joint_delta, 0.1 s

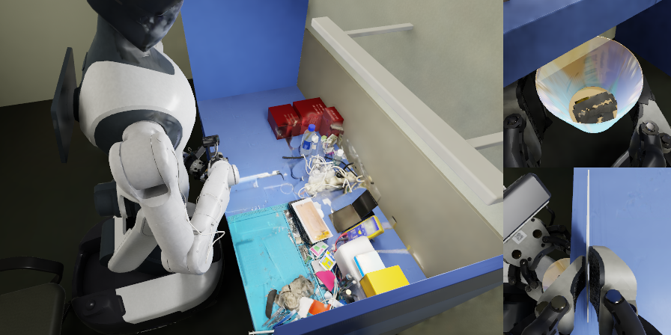R joints -75 -62 28 -106 -75 -28 25, 185 129 46, 0 87 -50, 100 0 0, 2. L joints 115 -75 -72 -65 104 -10 55, 164 123 -70, 75 -64 -16, -65 -76 0, 68. Camera 116 -694 935, 17 62 -76, 96 -27 0

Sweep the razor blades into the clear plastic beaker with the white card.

R500500500500500500500498 L500500500500500500500482
